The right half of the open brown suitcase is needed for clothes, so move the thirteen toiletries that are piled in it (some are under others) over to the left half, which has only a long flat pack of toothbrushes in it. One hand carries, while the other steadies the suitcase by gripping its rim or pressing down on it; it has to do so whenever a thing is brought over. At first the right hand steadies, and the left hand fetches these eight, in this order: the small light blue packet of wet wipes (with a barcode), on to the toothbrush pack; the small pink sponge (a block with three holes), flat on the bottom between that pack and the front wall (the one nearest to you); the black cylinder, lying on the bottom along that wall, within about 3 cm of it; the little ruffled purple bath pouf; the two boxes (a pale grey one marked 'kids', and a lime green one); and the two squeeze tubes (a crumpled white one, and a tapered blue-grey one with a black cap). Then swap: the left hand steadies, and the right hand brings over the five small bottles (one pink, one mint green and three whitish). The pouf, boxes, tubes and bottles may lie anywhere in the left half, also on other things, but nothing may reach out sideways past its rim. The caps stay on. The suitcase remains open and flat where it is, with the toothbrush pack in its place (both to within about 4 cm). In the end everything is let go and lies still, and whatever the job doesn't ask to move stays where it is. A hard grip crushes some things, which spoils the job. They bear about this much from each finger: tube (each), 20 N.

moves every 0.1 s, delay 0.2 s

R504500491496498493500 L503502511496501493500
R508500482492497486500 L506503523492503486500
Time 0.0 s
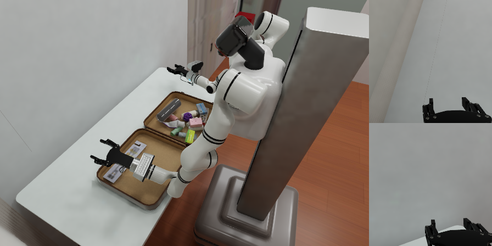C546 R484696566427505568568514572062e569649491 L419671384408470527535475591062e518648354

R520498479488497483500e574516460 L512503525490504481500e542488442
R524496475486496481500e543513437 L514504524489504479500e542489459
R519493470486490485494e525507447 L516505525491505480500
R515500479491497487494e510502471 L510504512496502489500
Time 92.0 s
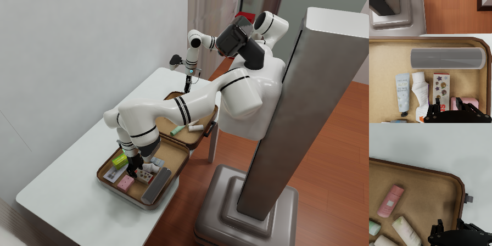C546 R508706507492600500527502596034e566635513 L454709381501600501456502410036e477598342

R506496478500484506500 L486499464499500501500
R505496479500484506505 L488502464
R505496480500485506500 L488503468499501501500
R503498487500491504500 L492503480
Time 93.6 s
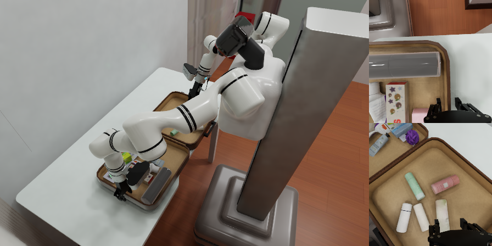C546 R513702482472595488464501593048e582639512 L445716358500600500452499412032e482602335

L500501499500500500467
L500501499500500500480
L500500500500500500495
L500500500500500500494
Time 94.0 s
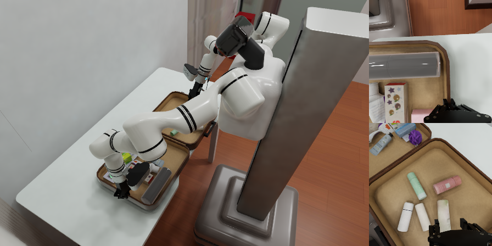C546 R513702481472595488462501593048e583639512 L445716358500600500452499412006e482603335

L500501500500500500494
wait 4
R499511499
R499522498500501501500
R499528497
R498527496
R495525496
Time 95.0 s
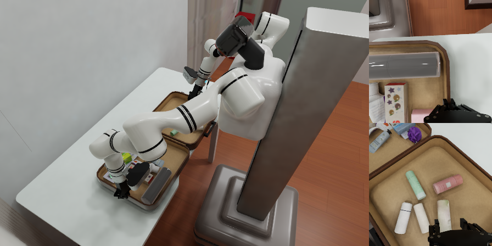C546 R512708481471595488462500593048e584640511 L445716358500600500452499412006e482603335

R494523496
R495517497
R498511497
R499506498500501500470
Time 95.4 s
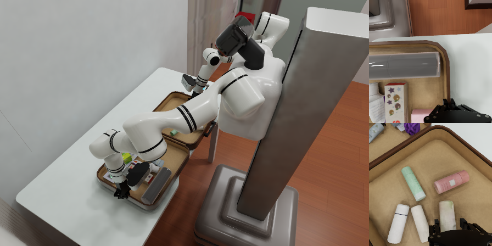C546 R510717480471595488463500593048e585643507 L445716358500600500452499412006e482603335

R500503499500501500470
R501501499500500500480
R501501500500500499486
R501501500500500499486
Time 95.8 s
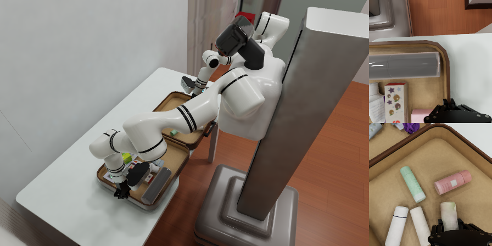C546 R509719480471595488463500593033e585644506 L445716358500600500452499412006e482603335

R501501500500500499486
R501492500
R501483500
R498471500
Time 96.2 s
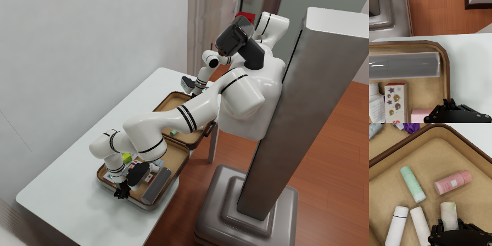C546 R510719480472595488463500593033e584644507 L445716358500600500452499412006e482603335

R499465501
R499477501
R499493502
hold
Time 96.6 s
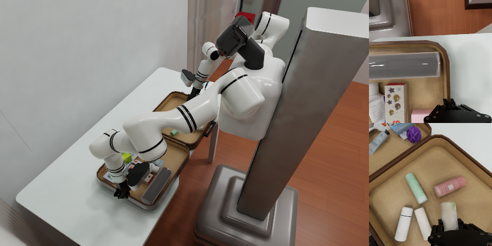C546 R510708479472595488463501593033e582642509 L445716358500600500452499412006e482603335

hold
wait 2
R497492489500495500490
R495484477499490499490
R491485467498489500490
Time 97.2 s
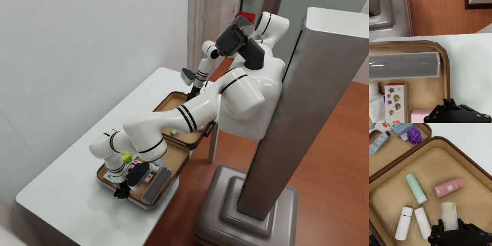C546 R510707479472595488462501593033e580641509 L445716358500600500452499412006e482603335

R490490466498491500490
R493495464498493499490
R493496464499493499490
R492498464499493500490
